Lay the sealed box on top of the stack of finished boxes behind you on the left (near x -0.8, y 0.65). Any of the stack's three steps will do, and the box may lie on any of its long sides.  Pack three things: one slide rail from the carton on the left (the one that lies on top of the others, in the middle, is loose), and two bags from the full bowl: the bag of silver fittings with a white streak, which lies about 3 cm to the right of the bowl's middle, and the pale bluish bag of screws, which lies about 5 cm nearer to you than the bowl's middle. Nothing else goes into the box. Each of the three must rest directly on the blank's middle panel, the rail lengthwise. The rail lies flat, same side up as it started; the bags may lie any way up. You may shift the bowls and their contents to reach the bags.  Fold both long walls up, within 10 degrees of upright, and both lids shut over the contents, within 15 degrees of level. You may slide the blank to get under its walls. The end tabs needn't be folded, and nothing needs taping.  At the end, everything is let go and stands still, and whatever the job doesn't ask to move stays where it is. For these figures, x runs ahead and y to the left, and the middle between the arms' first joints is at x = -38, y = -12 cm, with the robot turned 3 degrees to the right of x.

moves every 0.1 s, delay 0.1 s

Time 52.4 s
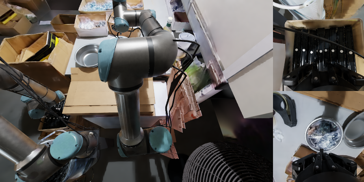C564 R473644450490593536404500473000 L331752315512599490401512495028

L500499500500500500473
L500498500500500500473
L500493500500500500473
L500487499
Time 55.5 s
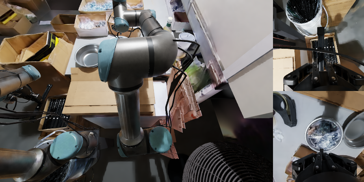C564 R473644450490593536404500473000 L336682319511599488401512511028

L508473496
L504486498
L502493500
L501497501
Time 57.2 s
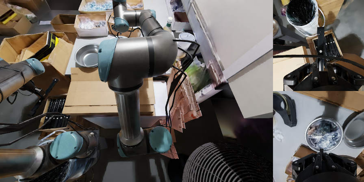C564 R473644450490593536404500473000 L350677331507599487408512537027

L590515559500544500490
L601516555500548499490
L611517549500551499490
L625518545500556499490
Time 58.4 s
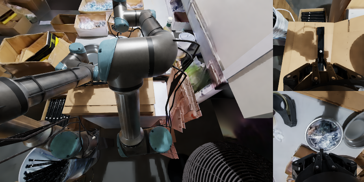C564 R473644450490593536404500473000 L422686357492599487493512599027

L513503498500506500490
L506502498500503500490
L502502499
hold
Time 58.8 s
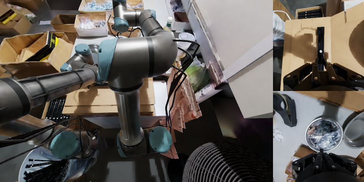C564 R473644450490593536404500473000 L425687357492599488498512599027

hold
hold
hold
R500500500500500500540 L499503499
R500500500500500500540 L499504499
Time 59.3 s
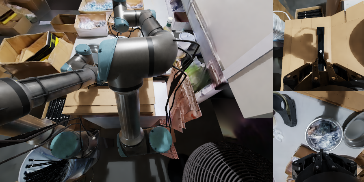C564 R473644450490593536404500473000 L425687356492599488498512599027

R500500500500500500540 L499505499
R500500500500500500540 L500505500
R500500500500500500540 L500505500
R500500500500500500538 L500505500
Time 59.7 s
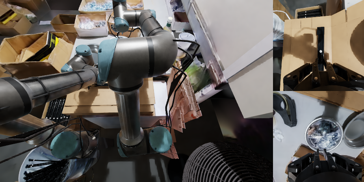C564 R473644450490593536404500473035 L425688356491599488498512599027

R500500500500500500524 L500505500
R500500500500500500520 L500505500
R500500500500500500516 L500505500
R500500500500500500506 L500504500
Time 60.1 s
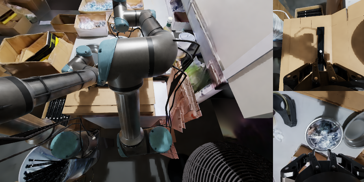C564 R473644450490593536404500473060 L425690356491599488498512599027

L499504500
L499504500
L499504500
L500504500
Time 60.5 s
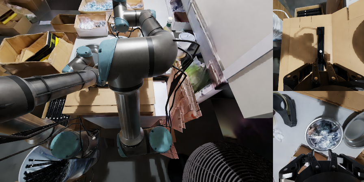C564 R473644450490593536404500473060 L425691356491599488498512599027

L500504500
L500504500
L500503500
L500502500
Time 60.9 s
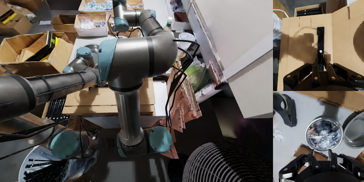C564 R473644450490593536404500473060 L425692356491599488498512599027

hold
hold
hold
L500500500500501500523
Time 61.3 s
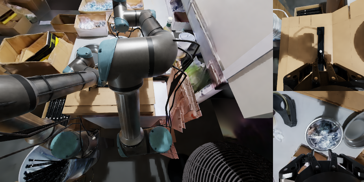C564 R473644450490593536404500473060 L425692356491599488498512599027

L500499500500501500523
L500499500500501500523
L500499500500501500523
L500493500500500500523
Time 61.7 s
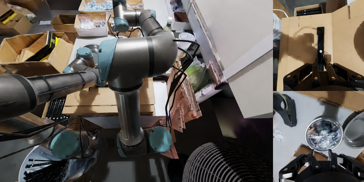C564 R473644450490593536404500473060 L425692356491599488499512599042

L500487500500500500508
L500481501
L500477501
L500478501
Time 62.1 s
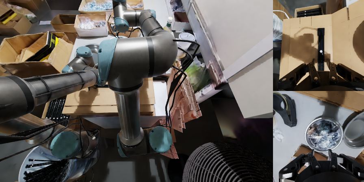C564 R473644450490593536404500473060 L425689356491599488499512599050

L500483501
L500489501
L500494501
L500496501
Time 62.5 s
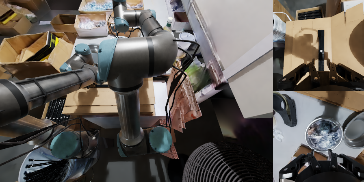C564 R473644450490593536404500473060 L425686356491599488499512599050

L500498501
L500498501
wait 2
L499500500499500499500
L494500499497501498500
L486499496494501496500
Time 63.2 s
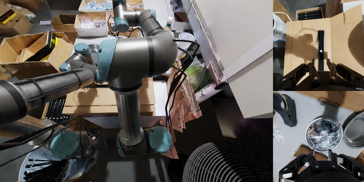C564 R473644450490593536404500473060 L425685356492599488499512599050

L477498492490502493500
L468497489486503490500
L460494485483503485500
L453490482481503480500
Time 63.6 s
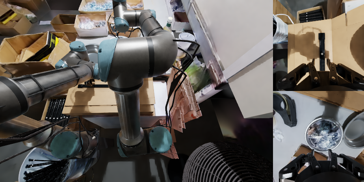C564 R473644450490593536404500473060 L419684354497598479502521598050

L448486479481502475500
L444480477482501469500
L441475476485499465500
L439469476489497461500
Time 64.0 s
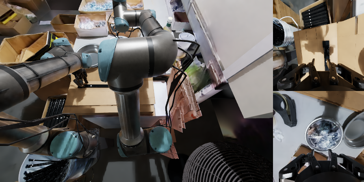C564 R473644450490593536404500473060 L406680350517591463510536593050

L438464477494494458500
L436460478500491456500
L435456480505488456500
L434454481511486457500
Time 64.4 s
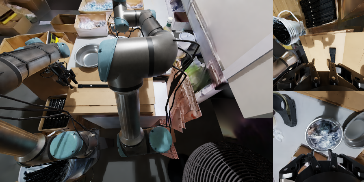C564 R473644450490593536404500473060 L391671344549578460518536592050

L433453483515484460500
L434454484518482464500
L436457485519481469500
L440461486519482474500
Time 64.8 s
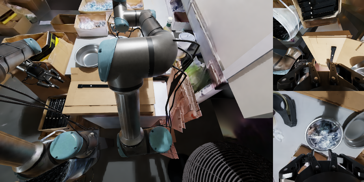C564 R473644450490593536404500473060 L377661341574562474515522596050

L446466488518483479500
L455473490515486484500
L467481492512489489500
L479488495507493493500
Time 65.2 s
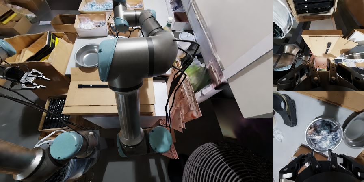C564 R473644450490593536404500473060 L362652338588548496503504600050

L488494497504496496500
L494498498502498498500
L497500499
hold
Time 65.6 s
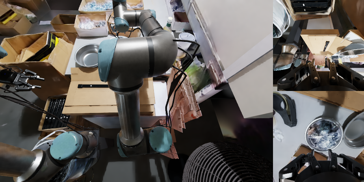C564 R473644450490593536404500473060 L359650337589546501499500600050

hold
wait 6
R500502500499498499500
R500508501498494497500
R501516501495488494500
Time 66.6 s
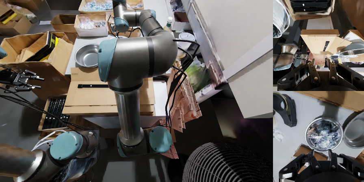C564 R473644449490593535404500472060 L359650337589545501499500600050

R502526502492481491500
R502536501488473488500
R503543500485467486500
R503547498483463486500
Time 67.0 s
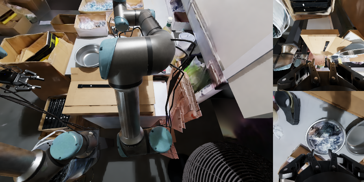C564 R474650450492595529409504460060 L359650337589545501499500600050

R504549496482461487500
R504547494482461488500
R504543493483463490500
R503536493485468493500
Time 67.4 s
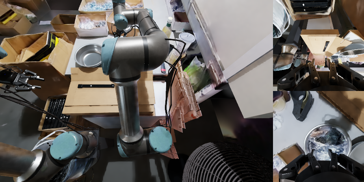C564 R475662449497599511429505430060 L359650337589545501499500600050

R502528494488476495500
R501518496492484497500
R501511498495491498500
R500506499498495499500
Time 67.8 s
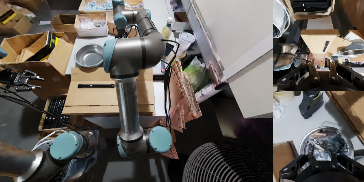C564 R475668447500600501444501417060 L359650337589545501499500600050

R500503500
R499502500
hold
hold
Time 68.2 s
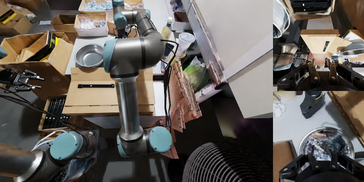C564 R475669447500600500446500416060 L359650337589545501499500600050

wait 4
R501505500
R501509500
R501513499
R501515499
R501513499
